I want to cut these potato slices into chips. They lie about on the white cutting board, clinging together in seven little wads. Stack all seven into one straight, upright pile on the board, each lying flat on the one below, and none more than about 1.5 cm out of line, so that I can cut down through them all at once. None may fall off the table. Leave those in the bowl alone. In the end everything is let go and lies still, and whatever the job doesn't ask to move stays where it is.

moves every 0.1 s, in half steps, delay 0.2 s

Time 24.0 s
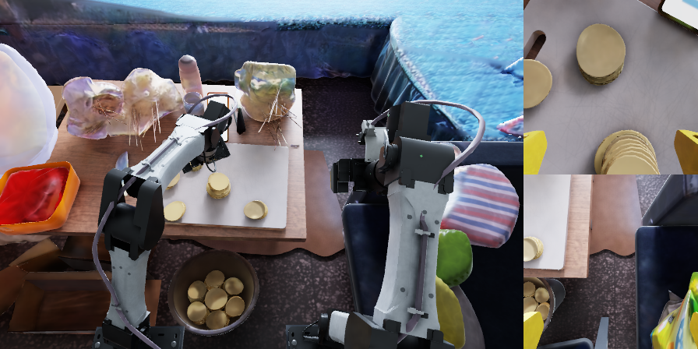C556 R561639342501589545600499500094 L462691394479590538588501547084

L477540546491512491500
L500512524497510492500
L517482513504508494500
L521472514506506494500
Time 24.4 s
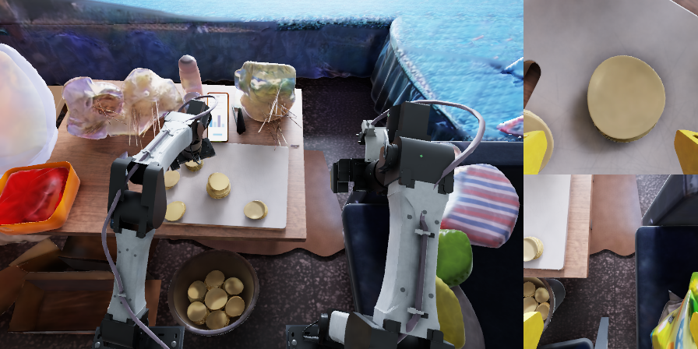C556 R561639342501589545600499500094 L451705402481594528589504546084

L521474510506506494500
L521478508506504496500
L515484507504504496500
L512484505
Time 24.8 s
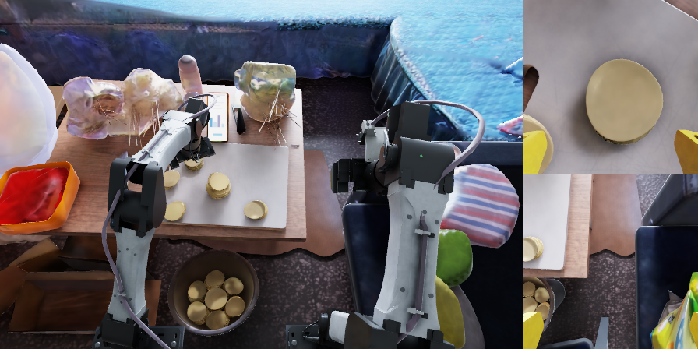C556 R561639342501589545600499500094 L451704403483594528590503544084

L510488503
L508492499
L504492500
L502492500
